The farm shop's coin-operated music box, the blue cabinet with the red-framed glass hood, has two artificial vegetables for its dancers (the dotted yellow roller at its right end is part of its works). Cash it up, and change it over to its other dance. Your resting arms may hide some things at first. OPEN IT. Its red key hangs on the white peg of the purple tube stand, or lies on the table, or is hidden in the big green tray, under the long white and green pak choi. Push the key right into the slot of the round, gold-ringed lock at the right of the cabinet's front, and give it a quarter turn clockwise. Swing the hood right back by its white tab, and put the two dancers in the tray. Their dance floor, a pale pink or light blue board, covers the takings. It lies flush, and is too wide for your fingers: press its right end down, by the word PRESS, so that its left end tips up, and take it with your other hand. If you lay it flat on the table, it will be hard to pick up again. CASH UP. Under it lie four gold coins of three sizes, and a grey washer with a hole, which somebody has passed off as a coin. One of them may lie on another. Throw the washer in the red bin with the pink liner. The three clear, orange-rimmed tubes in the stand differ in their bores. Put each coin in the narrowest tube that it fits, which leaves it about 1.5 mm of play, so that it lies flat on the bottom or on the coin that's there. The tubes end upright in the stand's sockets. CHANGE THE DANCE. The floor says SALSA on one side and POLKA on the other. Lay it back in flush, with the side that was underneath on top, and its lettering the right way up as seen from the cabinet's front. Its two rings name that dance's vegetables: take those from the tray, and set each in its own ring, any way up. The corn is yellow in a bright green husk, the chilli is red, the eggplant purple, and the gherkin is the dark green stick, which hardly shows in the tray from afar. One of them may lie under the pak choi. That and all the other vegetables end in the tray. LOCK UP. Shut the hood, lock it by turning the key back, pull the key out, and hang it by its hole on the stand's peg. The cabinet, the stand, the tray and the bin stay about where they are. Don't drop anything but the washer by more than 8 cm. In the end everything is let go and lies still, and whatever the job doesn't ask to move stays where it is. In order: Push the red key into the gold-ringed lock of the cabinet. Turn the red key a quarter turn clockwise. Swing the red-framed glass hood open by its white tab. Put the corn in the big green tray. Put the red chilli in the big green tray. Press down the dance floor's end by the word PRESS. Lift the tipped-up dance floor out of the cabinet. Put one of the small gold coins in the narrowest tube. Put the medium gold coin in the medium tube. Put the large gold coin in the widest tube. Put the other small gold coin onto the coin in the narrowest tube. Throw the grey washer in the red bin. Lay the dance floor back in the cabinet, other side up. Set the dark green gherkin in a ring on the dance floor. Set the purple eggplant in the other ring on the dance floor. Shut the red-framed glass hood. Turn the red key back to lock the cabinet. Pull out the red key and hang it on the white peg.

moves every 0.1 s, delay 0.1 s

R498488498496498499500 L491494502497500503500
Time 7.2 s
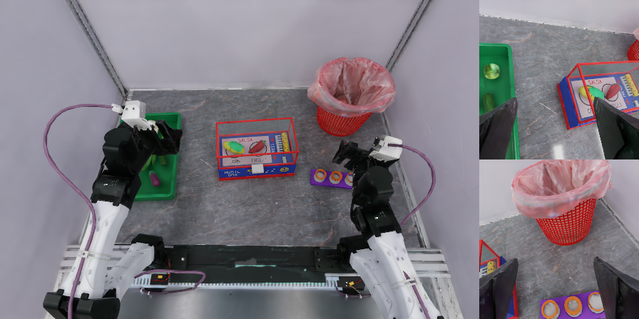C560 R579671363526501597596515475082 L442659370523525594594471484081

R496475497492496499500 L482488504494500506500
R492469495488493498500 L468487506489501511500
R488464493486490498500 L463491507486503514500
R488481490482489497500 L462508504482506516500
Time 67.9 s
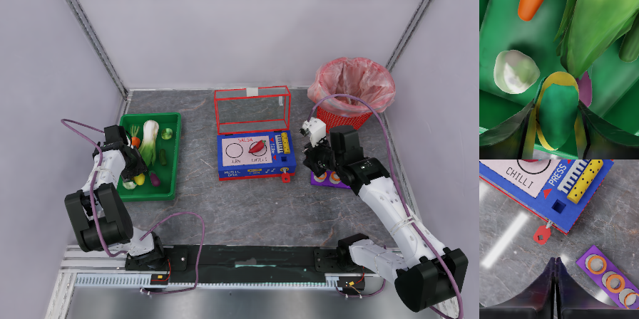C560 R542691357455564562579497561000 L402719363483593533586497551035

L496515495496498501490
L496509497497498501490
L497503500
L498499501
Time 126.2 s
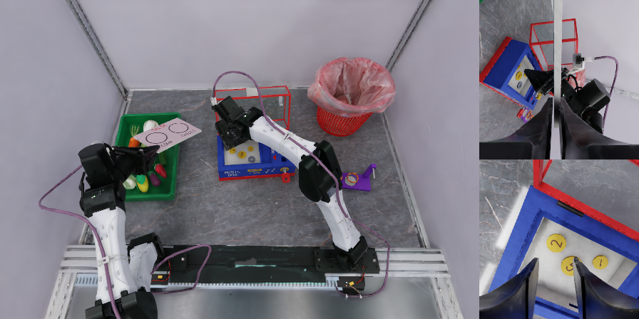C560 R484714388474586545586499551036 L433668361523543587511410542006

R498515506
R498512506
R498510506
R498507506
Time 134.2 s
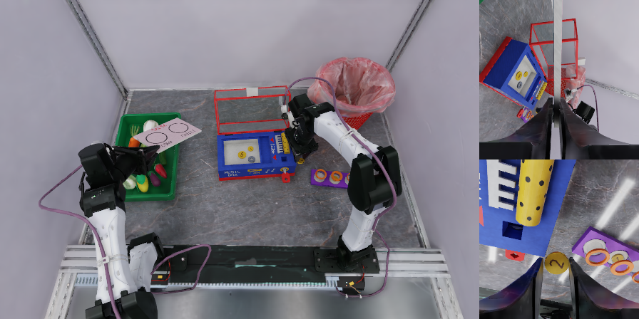C560 R545714370494598517593500537026 L433668361523543587511410542006

R535496491
R533497493503500499500
R529498493503499499500
R530500491503499499500
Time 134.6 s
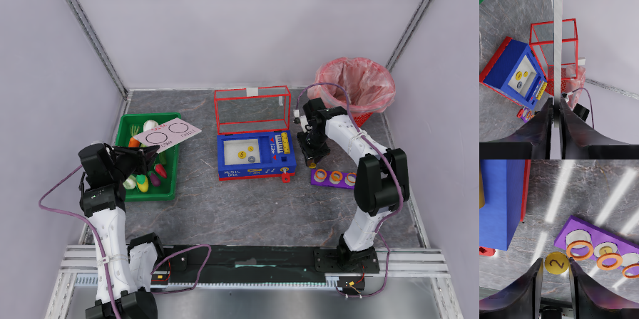C560 R555717367495599513594500534026 L433668361523543587511410542006

R530499491503499498500
R523495493504499499500
R515496496505498499500
R510498497505498499500
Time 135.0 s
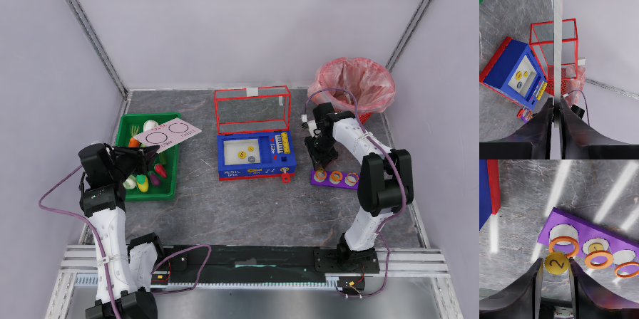C560 R562720365496599510595500533026 L433668361523543587511410542006

R507500498505498499500
R507499498505499499500
R507499499505499499500
R507500498505499499500
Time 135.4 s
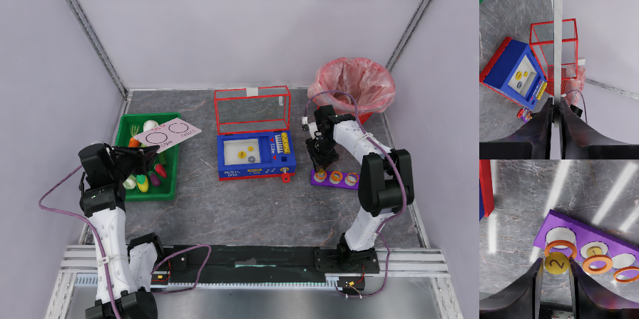C560 R562723365496599511594500533026 L433668361523543587511410542006

R508501498504499499500
R507500498504499499500
R507497499504500499500
R506495499504500499500
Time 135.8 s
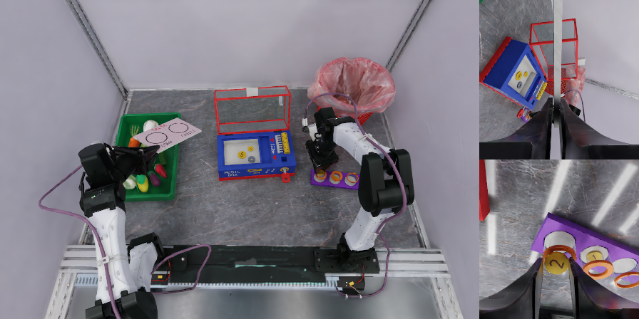C560 R563725365496599512594500534026 L433668361523543587511410542006

R506494498503500499500
R506494498503499499500
R506494498503499499500
R506494498503500499500
R505495498
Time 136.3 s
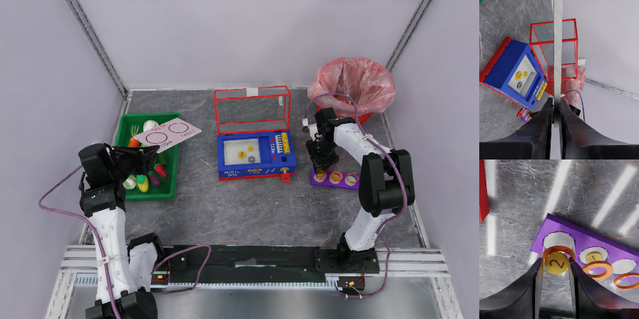C560 R563725364496599512594500534026 L433668361523543587511410542006

R503494500
R501496501
hold
hold
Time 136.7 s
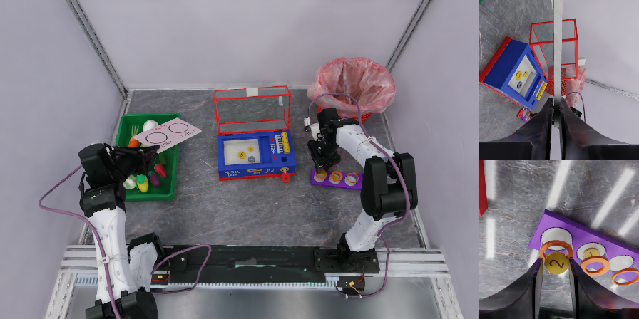C560 R564723364496599515594499534026 L433668361523543587511410542006

hold
hold
R499503500
R498505500499499500500
R498507500498499499500
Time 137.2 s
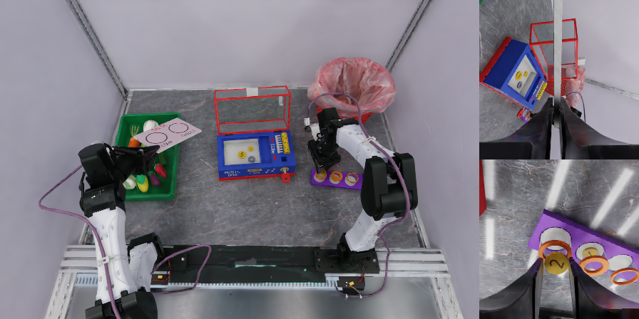C560 R564723364496599515594498534026 L433668361523543587511410542006

R498509500
R498508499
R498508499
R498508498497500500500
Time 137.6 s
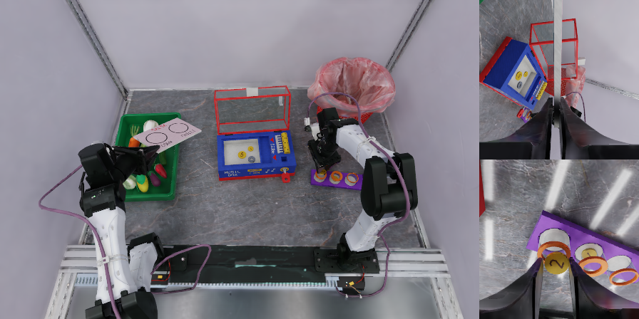C560 R564723365497599516594498534026 L433668361523543587511410542006

R498508498497500500500
R498508498497500500500
R498508498497500500500
R498506498
R498503499
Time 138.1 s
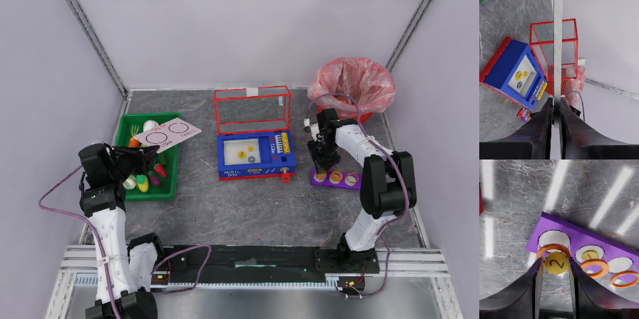C560 R564725364497599513594498534026 L433668361523543587511410542006

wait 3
R497500500
R496500500
R497500500
hold
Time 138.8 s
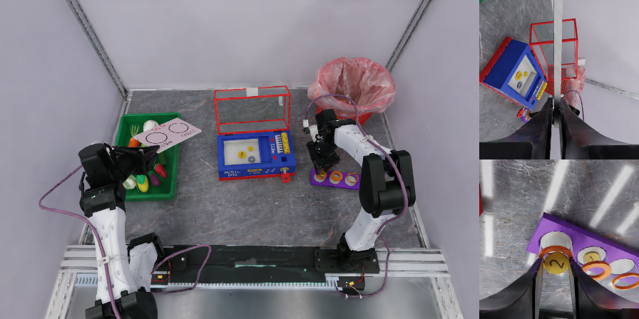C560 R564725364497599513594498535026 L433668361523543587511410542006

hold
hold
R500499500500501500514
R500499500500501500509
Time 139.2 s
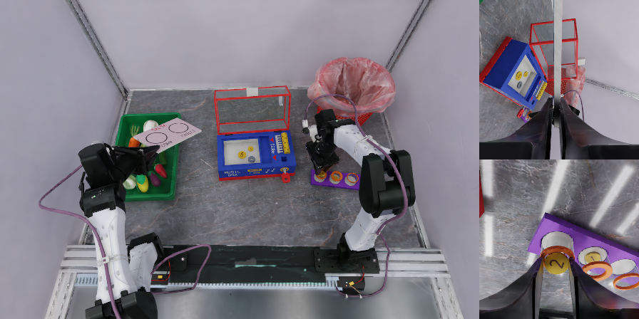C560 R564725364497599513594498534028 L433668361523543587511410542006

R500499500500500500506
hold
R499481501
R498463501
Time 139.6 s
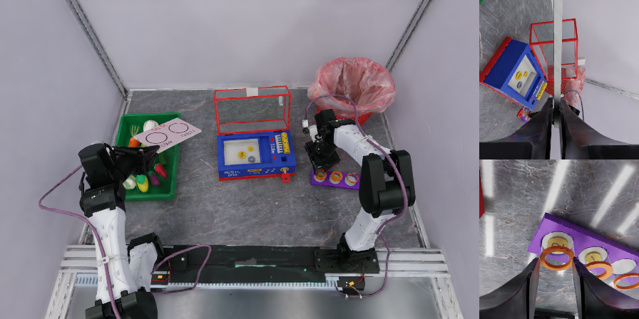C560 R564725364497599513594498534035 L433668361523543587511410542006

R483460505503499501511
R469463510505498502511
R463474507506497502508
R461478508506498503500
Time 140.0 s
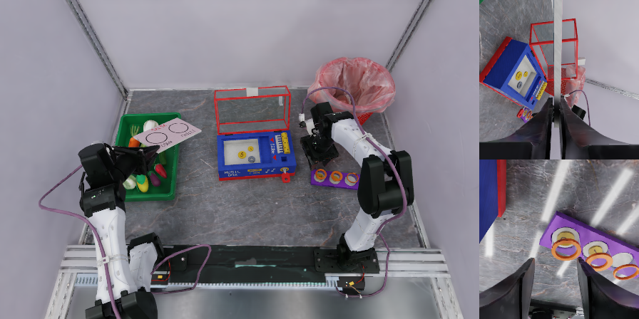C560 R558718366496599514593499536045 L433668361523543587511410542006

R461480511507499503500
R458480515507500503500
R469484513506500502500
R469487513505500502500
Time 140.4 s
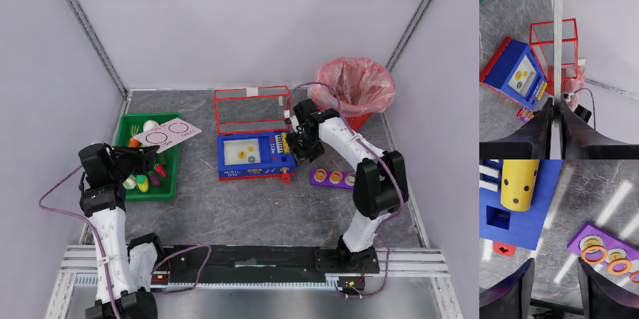C560 R543714368492598519591500541045 L433668361523543587511410542006

R469487513506500502500
R461484517507500502500
R467485514507499502500
R467485515507500502500
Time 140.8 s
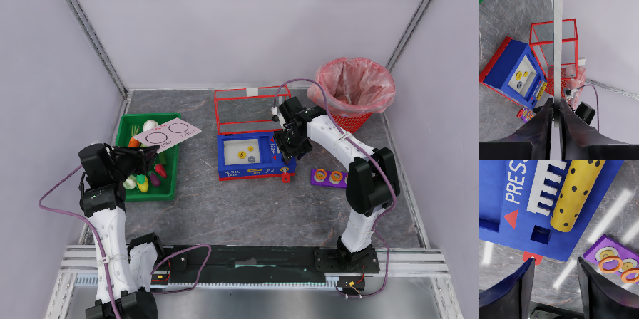C560 R534712370490597521591500542045 L433668361523543587511410542006

R468485516507500502500
R461482520508500503500
R468484515507499502500
R468484513507500502500
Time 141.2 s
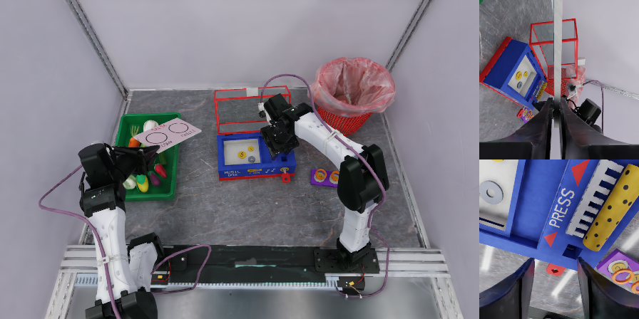C560 R522710374487596526589500545045 L433668361523543587511410542006

R469483513507500502500
R461481517508499503500
R469484513506499502500
R469485513506499502500
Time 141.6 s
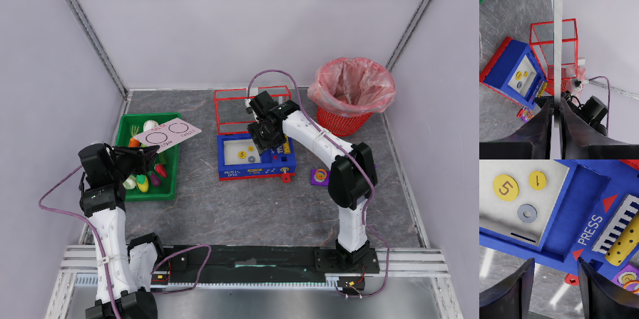C560 R511707377484594531588500547045 L433668361523543587511410542006

R468486513506500502500
R461485516508499502500
R461498514508499502500
R468509511507499502500
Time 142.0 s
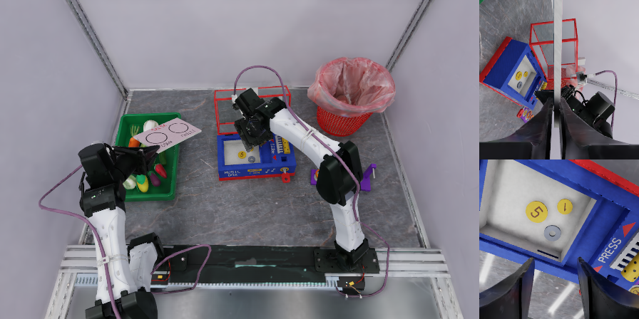C560 R499706380481592534587499549045 L433668361523543587511410542006

R477516511506500501500
R481515515506501502500
R486515514506501502500
R491514511505501502500
